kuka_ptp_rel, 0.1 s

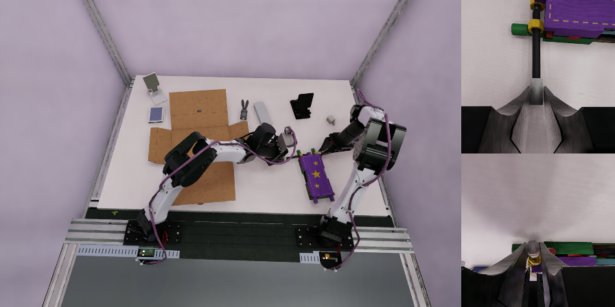R joints -19 126 92 -67 -15 54, 350 -353 16, -9 31 -95, -96 -27 0, 15. L joints -52 127 82 13 23 13, 310 -175 29, 18 -84 -51, -98 -22 2, 15. Camera -187 29 930, 49 1 -87, 3 -100 0

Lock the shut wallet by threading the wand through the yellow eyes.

R: PTP_REL {A1 -0.02, A2 0.02, A3 -0.01, A4 0.03, A5 -0.06, A6 -0.05}
R: GRIP(0.0)
L: PTP_REL {A1 -0.01, A2 -0.01, A3 -0.04, A4 0.05, A5 0.00, A6 -0.01}
L: GRIP(0.0)
